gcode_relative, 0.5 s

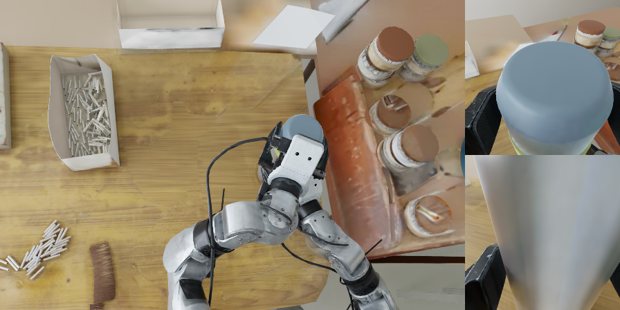R 387 -36 75, 92 35 -17, 36 -93 3, 70. L 387 -37 215, 89 -39 -23, -40 -92 2, 72. Camera 130 191 876, 31 -15 -94, -5 -99 14

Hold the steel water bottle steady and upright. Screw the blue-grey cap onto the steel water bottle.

T1 G91 G1 X-0.9 Y1.2 Z-0.2 A0.1 B0.3 C18.3 S29.2
T2 G91 G1 X-1.9 Y-1.8 Z-1.4 A0.3 B0.2 C-20.9 S31.4
